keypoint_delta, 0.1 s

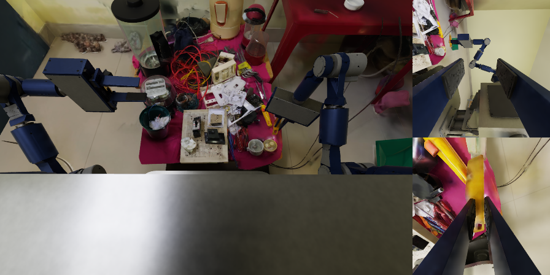R 283 629 333, 1 100 0, 90 -1 -44, 11. L -176 365 297, 100 3 -1, 3 -100 -1, 50. Base. Head 0 66. Camera 723, 0 91 41, 100 0 0

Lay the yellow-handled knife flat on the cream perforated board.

R494492500509500497489501507 B500500500
